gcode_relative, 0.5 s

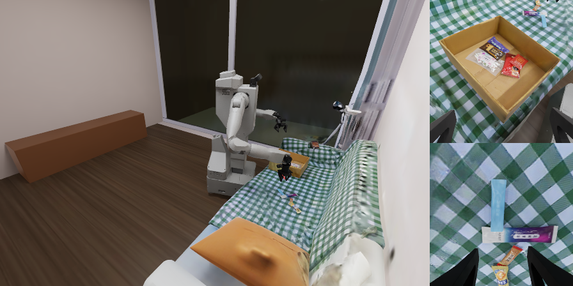R 465 -452 130, 1 -1 -100, 87 49 0, 48. L 427 193 322, 33 -75 -57, -88 -46 9, 89. Base. Camera 313 -1976 1154, -26 86 -43, 96 29 0

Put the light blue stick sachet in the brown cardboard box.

T1 G91 G1 X-6.6 Y-4.4 Z-37.7 A0.4 B0.9 C1.0 S47.5
